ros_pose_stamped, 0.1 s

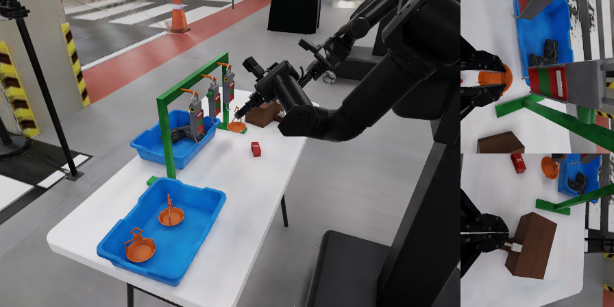R 371 -344 163, 60 6 -80, 9 -100 0, 0. L 516 -103 143, 65 -12 -75, -17 -98 1, 19. Camera 114 933 721, 32 -76 -57, -92 -39 0
right_pose: {position: {x: 0.3714, y: -0.3439, z: 0.1626}, orientation: {x: -0.948, y: -0.044, z: -0.316, w: 0.015}}
right_gripper: {position: 0.0000}
left_pose: {position: {x: 0.5164, y: -0.1030, z: 0.1428}, orientation: {x: 0.931, y: -0.081, z: 0.354, w: 0.035}}
left_gripper: {position: 0.0194}

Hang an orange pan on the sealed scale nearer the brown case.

right_pose: {position: {x: 0.3712, y: -0.3436, z: 0.1625}, orientation: {x: -0.947, y: -0.044, z: -0.317, w: 0.015}}
left_pose: {position: {x: 0.5175, y: -0.1090, z: 0.1420}, orientation: {x: 0.931, y: -0.081, z: 0.354, w: 0.032}}
left_gripper: {position: 0.0122}
